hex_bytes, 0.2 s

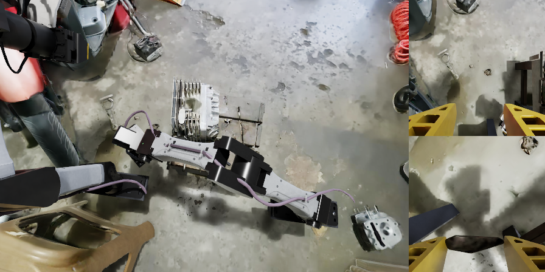R -217 766 170, -32 94 13, 71 15 68, 47. L -308 414 337, 5 88 47, 99 2 -14, 40. Camera 1054, 0 96 29, 100 0 0

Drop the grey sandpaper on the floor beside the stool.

8007BBA4683887F70283F800800800800800800926
